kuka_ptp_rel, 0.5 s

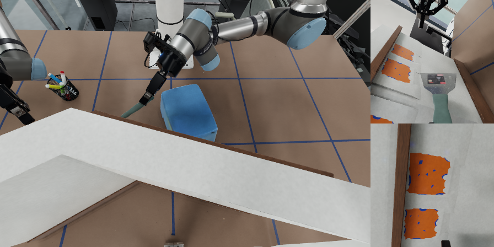R joints 57 -80 92 4 99 119, 618 -345 351, 70 66 -27, -13 -24 -96, 0. L joints -23 -134 -87 -152 -64 36, 536 -80 294, 74 -59 -33, -50 -14 -86, 26. Camera 803 9 703, -41 7 -91, 6 100 5

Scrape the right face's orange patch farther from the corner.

R: GRIP(0.0)
L: PTP_REL {A1 1.39, A2 -4.00, A3 3.79, A4 -1.26, A5 5.82, A6 5.81}
L: GRIP(0.5)
